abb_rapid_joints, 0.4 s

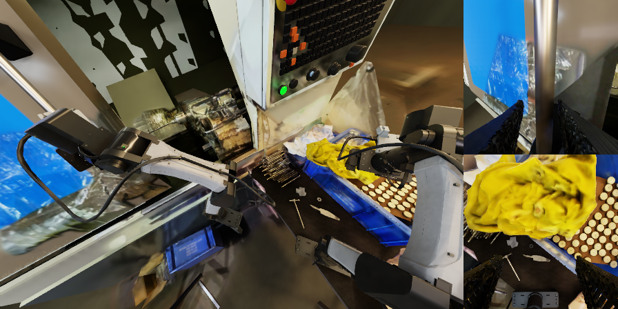R joints -9 75 91 -83 -4 -7, 265 -260 285, 40 1 -92, -4 -100 -3, 89. L joints 107 64 105 -51 20 19, -28 518 531, 6 98 -16, 96 -10 -27, 43. Camera -81 -3 733, 50 36 -79, 36 -91 -18
T_ROB_R: MoveAbsJ [-9.2,75.0,91.3,-83.0,-3.7,-6.5], vmax, fine, tool0;
T_ROB_R: g_MoveTo 88.7;
T_ROB_L: MoveAbsJ [106.5,64.4,105.3,-50.5,19.7,18.8], vmax, fine, tool0;
T_ROB_L: g_MoveTo 43.5;

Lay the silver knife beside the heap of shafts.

T_ROB_R: MoveAbsJ [13.0,61.2,71.5,-83.7,18.7,47.7], vmax, fine, tool0;
T_ROB_R: g_MoveTo 75.1;
T_ROB_L: MoveAbsJ [110.1,60.8,105.9,-56.1,21.7,19.2], vmax, fine, tool0;
T_ROB_L: g_MoveTo 76.1;
